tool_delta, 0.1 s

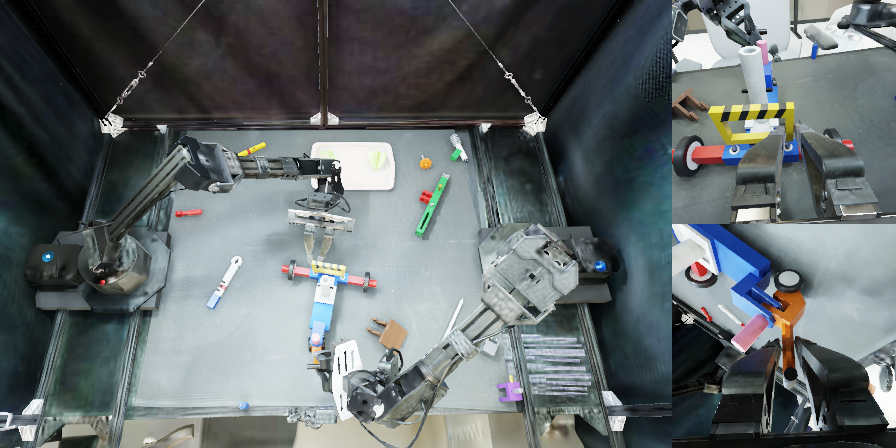R -25 897 106, -51 72 47, 6 58 -81, 11. L -33 901 314, -16 24 -96, -99 0 17, 7. Camera 974, 1 91 42, 100 -2 0

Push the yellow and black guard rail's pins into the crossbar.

R500500500500500500489 L497500501500499500493
